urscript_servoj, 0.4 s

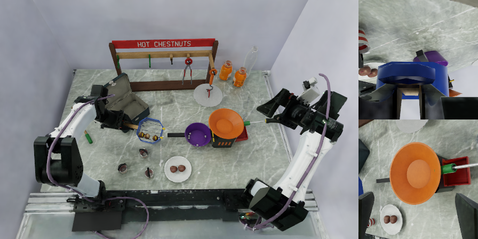R joints -37 61 74 -62 -44 0, 247 -340 308, 80 28 -54, -6 -85 -52, 88. L joints -3 88 62 -53 22 -78, 292 194 129, 19 -38 -90, 93 -24 30, 16. Camera -175 17 953, 52 -4 -85, -2 -100 3
servoj([-0.6409, 1.0619, 1.2998, -1.0850, -0.7748, 0.0051]) # right
rq_move(3) # right
servoj([-0.0597, 1.5281, 1.0882, -0.9194, 0.3819, -1.3626]) # left
rq_move(209) # left

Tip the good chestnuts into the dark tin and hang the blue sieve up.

rq_move(1) # right
servoj([-0.1350, 1.5530, 1.1816, -0.8665, 0.2882, -1.0614]) # left
rq_move(255) # left
